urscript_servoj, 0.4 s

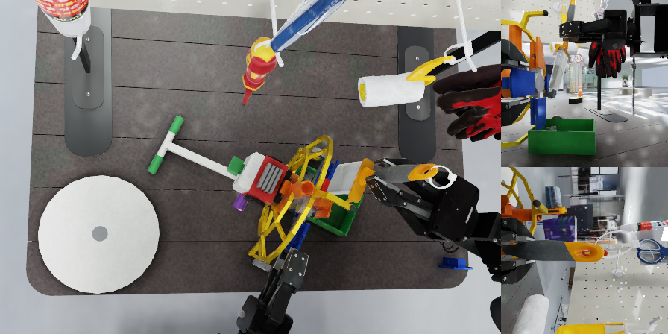R joints -18 -34 41 -74 -42 -20 40, 512 -85 235, 46 89 4, 89 -46 -1, 20. L joints 2 24 -59 -91 -66 28 24, 401 9 126, 89 -45 0, 0 1 -100, 36. Camera 446 212 856, 12 -19 -98, -1 -98 19
servoj([-0.3143, -0.5932, 0.7119, -1.2946, -0.7295, -0.3458, 0.7021]) # right
rq_move(208) # right
servoj([0.0283, 0.4274, -1.0267, -1.5806, -1.1582, 0.4956, 0.4245]) # left
rq_move(169) # left

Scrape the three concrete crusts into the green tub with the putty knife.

servoj([-0.3009, -0.6100, 0.7096, -1.3009, -0.7398, -0.3530, 0.7126]) # right
rq_move(255) # right
rq_move(171) # left
